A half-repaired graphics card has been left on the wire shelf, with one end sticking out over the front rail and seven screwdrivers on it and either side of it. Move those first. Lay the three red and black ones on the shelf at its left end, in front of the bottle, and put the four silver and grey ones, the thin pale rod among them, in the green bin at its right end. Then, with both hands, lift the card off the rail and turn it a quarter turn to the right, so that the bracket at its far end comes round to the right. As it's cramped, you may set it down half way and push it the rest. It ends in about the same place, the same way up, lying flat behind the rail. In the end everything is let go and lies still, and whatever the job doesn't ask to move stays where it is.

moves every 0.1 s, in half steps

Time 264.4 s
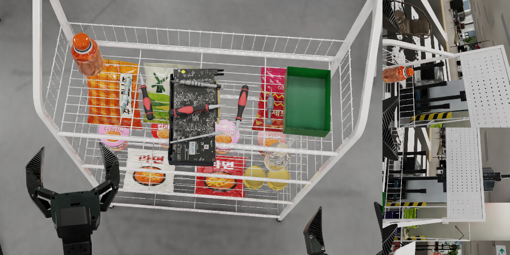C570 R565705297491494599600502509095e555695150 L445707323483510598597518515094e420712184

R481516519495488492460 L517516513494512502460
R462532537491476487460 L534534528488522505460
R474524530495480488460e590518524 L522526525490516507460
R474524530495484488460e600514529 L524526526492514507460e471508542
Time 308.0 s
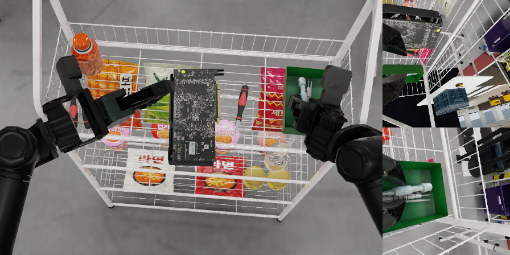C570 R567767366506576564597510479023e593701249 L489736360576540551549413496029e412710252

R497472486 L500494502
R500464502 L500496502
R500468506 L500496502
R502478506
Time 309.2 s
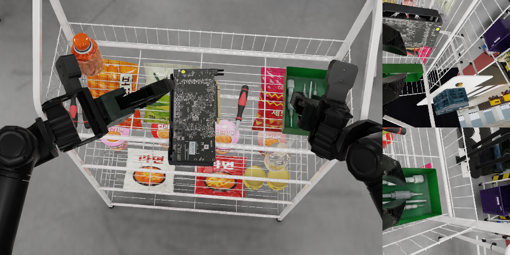C570 R567758365505577564597510480023e596700248 L489735360576540551549413496030e412710252

R502492504
R502492504
R502492504
R502492504
R500496504
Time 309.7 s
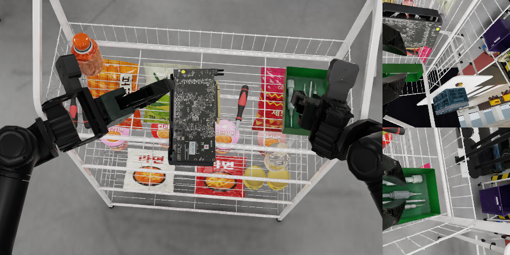C570 R567757365505576564597510480023e596700248 L489735360576540551549413496030e412710252

hold
hold
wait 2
R472502496498500500509
R443502494498500500509
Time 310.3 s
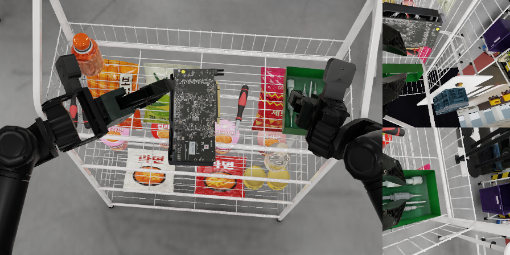C570 R564757365506577564597510479026e594701249 L489735360576540551549413496030e412710252

R423504491498498500507
R425504489
R431504491496498500500
R437504492
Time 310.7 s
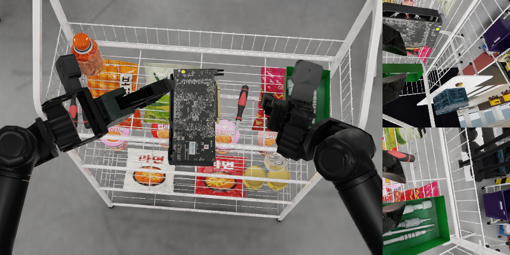C570 R549758363506578563597510479031e587703251 L489735360576540551549413496030e412710252

R447504494
R453506493496500500500
R459506493
R462502495496498498500
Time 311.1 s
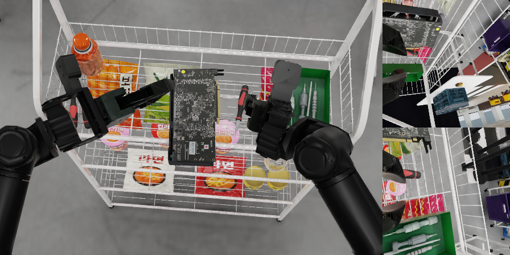C570 R540758362506579561597509479031e581705253 L489735360576540551549413496030e412710252

R468504494
R470502496
R484504497
R484502497496500500500
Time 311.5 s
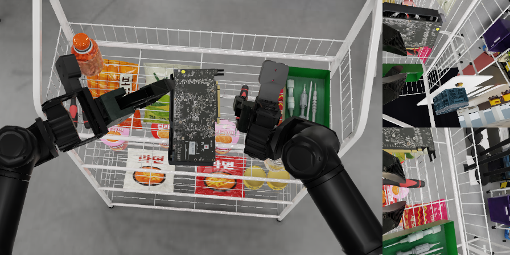C570 R535758361506580560597508479031e578705255 L489735360576540551549413496030e412710252

R484502497
R484500499
R490504497
R488502497498500498500
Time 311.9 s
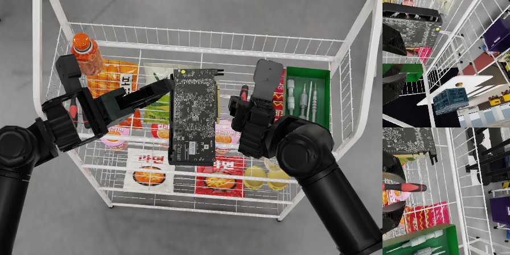C570 R532758361506581559597508479031e576705256 L489735360576540551549413496030e412710252

R488502497e501490512
R486502497498498500500e503488512
R490502499496500498500
R492502499
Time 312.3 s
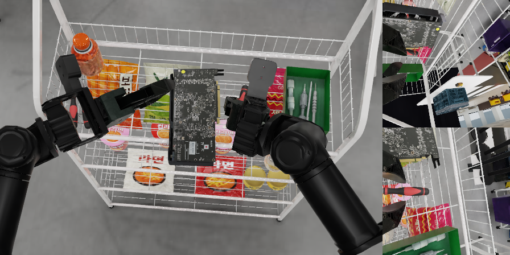C570 R530758361506582557597507479031e575703258 L489735360576540551549413496030e412710252

R496502498
R502504498
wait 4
R501522514
R504542528
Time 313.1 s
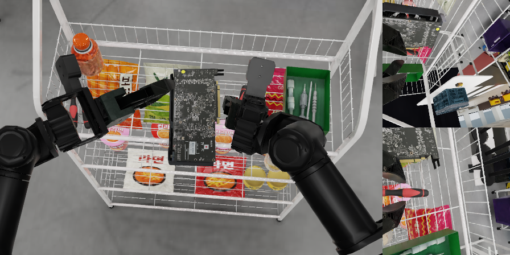C570 R530762363506582557598507479031e574703259 L489735360576540551549413496030e412710252

R506554536
R507558540
R506540526
R505524514
